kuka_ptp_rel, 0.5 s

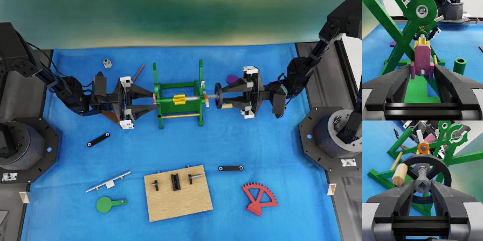R joints -50 32 62 127 93 132, 131 -139 87, -7 100 2, 69 4 72, 22. L joints 31 28 58 28 -87 -3, 121 76 90, 5 -100 1, -100 -5 0, 30. Camera -207 3 771, 36 -1 -93, -3 -100 0

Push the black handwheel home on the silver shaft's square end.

R: PTP_REL {A1 3.20, A2 -1.08, A3 -0.73, A4 3.82, A5 -2.35, A6 1.82}
R: GRIP(8.6)
L: GRIP(23.8)
